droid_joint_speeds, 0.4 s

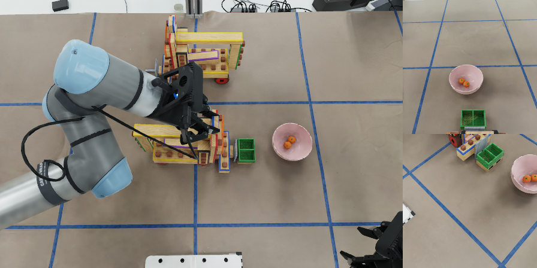R joints -14 -133 146 -48 64 52, 156 -348 204, 24 24 -94, 70 -72 0, 64. L joints -35 -131 -97 -131 -124 3, 414 -53 263, 0 -69 -73, -100 2 -2, 32. Camera 186 -21 805, 35 -1 -94, -2 -100 0

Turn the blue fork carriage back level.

[0.00, 0.00, 0.00, 0.00, 0.00, 0.00, 0.28, -0.03, 0.08, -0.04, -0.03, -0.03, 0.00, 1.00]
